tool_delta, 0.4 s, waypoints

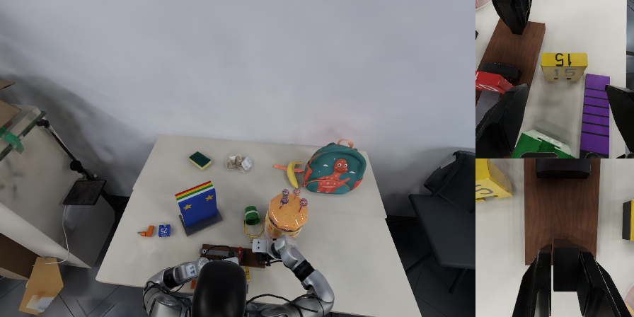R 123 999 323, -42 91 4, 9 0 100, 14. L 25 979 253, 76 65 5, 7 -1 -100, 66. Camera 1030, 2 77 64, 100 -3 0

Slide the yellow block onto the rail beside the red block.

R500500500500500500486 L502499544500500500501
